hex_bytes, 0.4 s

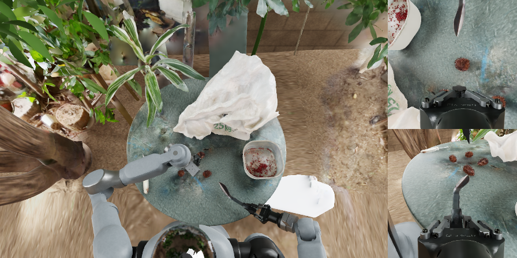R 258 1260 136, -72 57 39, 48 1 87, 23. L 15 1195 333, 31 94 14, -68 32 -66, 0. Camera 1313, -1 91 41, 100 1 0

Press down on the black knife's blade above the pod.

98A7F19F16D87FB8FBFFF8EC7C08836B97B79ACFFF
